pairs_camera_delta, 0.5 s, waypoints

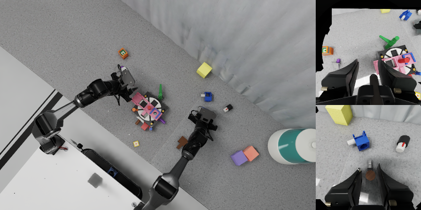R 235 47 1491, 28 -48 83, 91 41 -6, 32. L -125 -90 1375, 48 -16 86, 52 84 -13, 45. Camera 1503, 1 -16 -99

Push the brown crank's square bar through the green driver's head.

R: position x=+0 y=+0 z=+0 rotation rx=+0.1 ry=+0.0 rz=+0.0 grip=-32 | L: position x=+0 y=+0 z=+0 rotation rx=+0.0 ry=+0.0 rz=+0.1 grip=-1
